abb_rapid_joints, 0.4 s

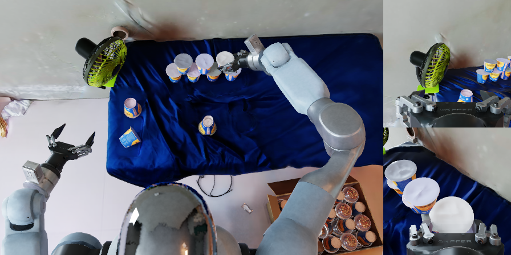R joints 33 57 -86 53 82 -21 -30, 751 -159 96, 45 49 -74, 74 -67 1, 69. L joints 96 -62 -71 -134 -40 34 23, 415 328 209, 91 -26 -31, -27 -96 2, 104. Camera -3 -31 1159, 41 0 -91, 1 -100 0
T_ROB_R: MoveAbsJ [33.1,56.7,-85.9,53.4,81.7,-21.3,-29.8], vmax, fine, tool0;
T_ROB_R: g_MoveTo 68.8;
T_ROB_L: MoveAbsJ [95.9,-62.0,-70.6,-133.7,-40.4,34.3,23.1], vmax, fine, tool0;
T_ROB_L: g_MoveTo 103.5;

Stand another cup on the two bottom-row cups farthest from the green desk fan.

T_ROB_R: MoveAbsJ [32.9,56.9,-85.9,53.3,81.7,-21.2,-29.8], vmax, fine, tool0;
T_ROB_R: g_MoveTo 37.9;
T_ROB_L: g_MoveTo 103.6;
